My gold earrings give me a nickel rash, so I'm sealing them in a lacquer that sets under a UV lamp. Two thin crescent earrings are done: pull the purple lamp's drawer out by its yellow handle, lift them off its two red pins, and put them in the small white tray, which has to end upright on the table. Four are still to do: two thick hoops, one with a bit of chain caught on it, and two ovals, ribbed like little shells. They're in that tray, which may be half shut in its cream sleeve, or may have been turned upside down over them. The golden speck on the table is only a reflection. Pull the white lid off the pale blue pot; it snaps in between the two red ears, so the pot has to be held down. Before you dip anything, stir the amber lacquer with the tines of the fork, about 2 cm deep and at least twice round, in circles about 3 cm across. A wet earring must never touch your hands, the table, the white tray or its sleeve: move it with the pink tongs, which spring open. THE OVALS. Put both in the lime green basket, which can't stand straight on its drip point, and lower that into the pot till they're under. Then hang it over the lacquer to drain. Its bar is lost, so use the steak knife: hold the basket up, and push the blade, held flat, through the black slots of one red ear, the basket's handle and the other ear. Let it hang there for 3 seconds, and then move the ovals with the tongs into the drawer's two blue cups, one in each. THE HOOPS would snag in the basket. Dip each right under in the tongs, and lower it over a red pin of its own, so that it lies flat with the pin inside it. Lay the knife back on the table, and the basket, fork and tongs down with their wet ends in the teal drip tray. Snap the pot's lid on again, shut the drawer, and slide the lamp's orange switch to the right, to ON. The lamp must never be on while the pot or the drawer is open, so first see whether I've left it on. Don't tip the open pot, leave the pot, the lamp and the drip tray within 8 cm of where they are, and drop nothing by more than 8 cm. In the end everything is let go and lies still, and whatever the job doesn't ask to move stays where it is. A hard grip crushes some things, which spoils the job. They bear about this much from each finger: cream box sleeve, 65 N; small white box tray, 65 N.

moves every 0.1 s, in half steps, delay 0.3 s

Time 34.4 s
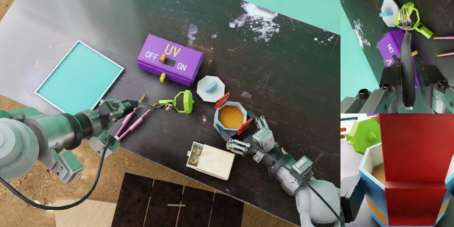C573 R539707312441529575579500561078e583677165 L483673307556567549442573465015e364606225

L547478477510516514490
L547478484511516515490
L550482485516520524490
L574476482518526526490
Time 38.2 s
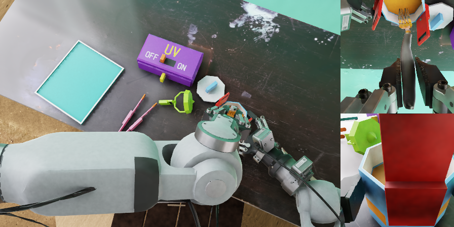C573 R539707312441529575579500561078e583677165 L537670305532578555409510539015e424594259

L476516503e475518499
L474502485
L480498475
L493498469
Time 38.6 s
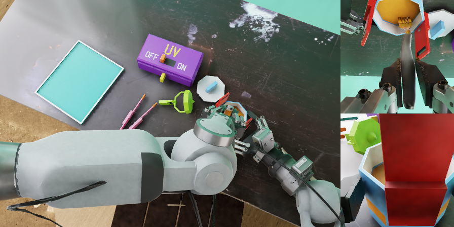C573 R539707312441529575579500561078e583677165 L536678308531578554409509539015e425599260

L503498468
L516500470
L525500473
L533500484
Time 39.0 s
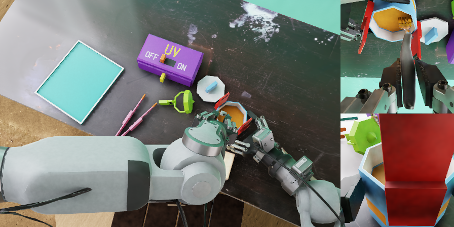C573 R539707312441529575579500561078e583677165 L533678304531578555408509539015e422599259

L532500496
L527500513
L521500521e516514504
L510500526e504516501
